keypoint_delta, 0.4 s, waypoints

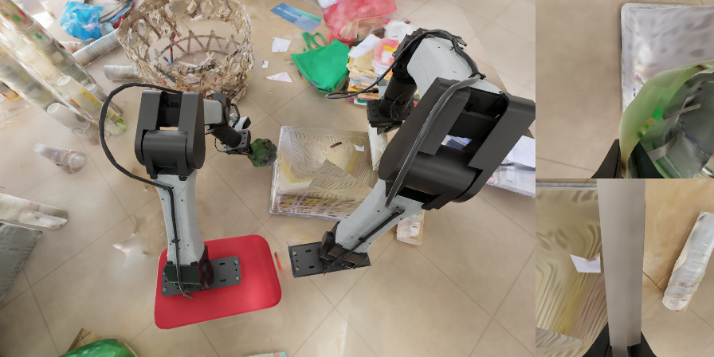R 322 497 353, 20 98 -1, 98 -20 -7, 8. L -64 679 385, 49 87 0, 87 -49 -9, 7. Camera 850, 0 92 38, 100 -1 0

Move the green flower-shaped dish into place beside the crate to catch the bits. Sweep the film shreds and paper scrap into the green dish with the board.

R493512502508498492500499494 L499516496494505492506498489
